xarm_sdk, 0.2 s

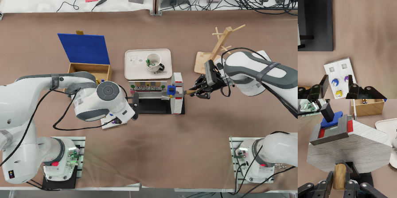R 282 -181 205, -12 67 -73, 98 -1 -17, 23. L 182 181 166, 5 3 -100, -100 0 -5, 38. Camera -43 27 1046, 32 1 -95, 0 -100 -1
right.set_servo_cartesian([281.6, -180.5, 204.5, -166.6, -41.3, 80.4])
right.set_gripper_position(232)
left.set_servo_cartesian([181.6, 181.5, 165.5, -177.3, 1.6, -90.2])
left.set_gripper_position(373)

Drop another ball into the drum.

right.set_servo_cartesian([279.6, -180.7, 207.6, -166.5, -41.2, 80.2])
right.set_gripper_position(3)
left.set_servo_cartesian([173.1, 212.3, 148.0, -178.8, 0.1, -91.2])
left.set_gripper_position(376)
